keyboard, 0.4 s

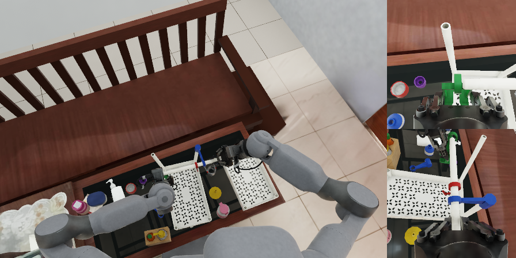R 72 1185 424, -54 84 8, -25 -25 93, 15. L -153 1257 365, -9 87 48, 97 -4 25, 48. Camera 1461, -1 90 44, 100 1 0

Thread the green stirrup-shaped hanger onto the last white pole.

R> x15 L> d9 r1 w2 x45
